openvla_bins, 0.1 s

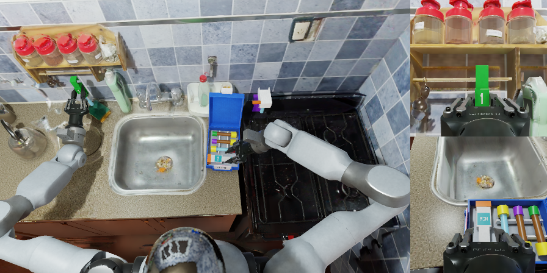R 91 89 1162, -55 32 77, 8 -90 43, 40. L -520 -204 1125, -3 -96 28, 100 -3 -1, 26. Camera 1143, -2 -43 -90

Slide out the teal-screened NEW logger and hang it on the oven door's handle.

128 128 128 128 128 128 104 127 126 129 128 128 128 0
